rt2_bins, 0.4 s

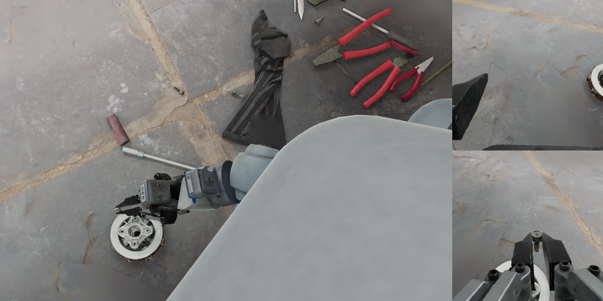R 381 -29 173, 63 59 -50, 72 -69 11, 10. L 295 202 237, 80 -14 -58, -16 -99 1, 101. Camera 88 28 1203, 19 -25 -95, -80 -61 0

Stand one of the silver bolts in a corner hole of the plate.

0 128 142 96 145 129 135 255 128 128 128 128 128 128 0
